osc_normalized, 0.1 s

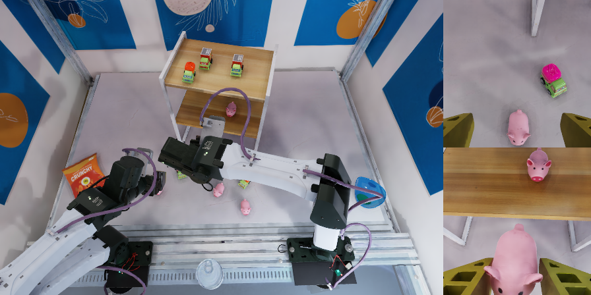R 272 13 224, 80 -12 -59, -19 -98 -5, 32. L 219 216 132, 69 -15 -71, -19 -98 2, 63. Camera -110 -11 850, 50 0 -87, -2 -100 -1

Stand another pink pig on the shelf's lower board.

[0.019, 0.024, -0.006, -0.008, -0.006, -0.008, 0.43, -0.016, 0.004, -0.038, 0.009, 0.010, 0.000, -0.38]
